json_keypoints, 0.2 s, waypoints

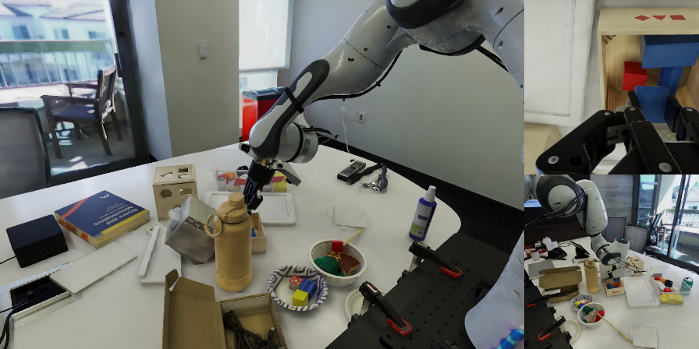R 655 35 105, 16 31 -94, -87 49 1, 28. Camera 31 519 634, 67 -59 -46, -65 -76 3
{"arm": {"points": [635.7, -1.9, 217.9, 676.1, 23.0, 105.1, 634.4, 46.7, 105.7]}}

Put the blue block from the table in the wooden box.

{"arm": {"points": [638.8, 3.2, 213.2, 668.0, 35.0, 100.8, 650.6, 44.9, 100.8]}}
